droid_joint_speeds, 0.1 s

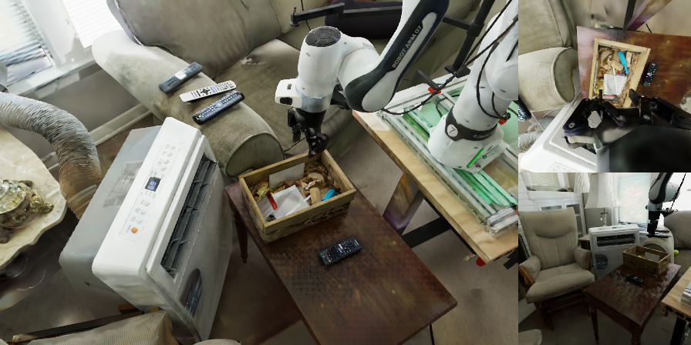R joints -42 6 21 -149 -6 157 -24, 419 -150 254, 3 -1 -100, -16 99 -1, 65. Camera 806 404 1023, -25 -55 -80, -91 42 0

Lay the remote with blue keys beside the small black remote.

[-0.21, 0.20, 0.03, 0.24, -0.11, -0.06, -0.16, 0.22]
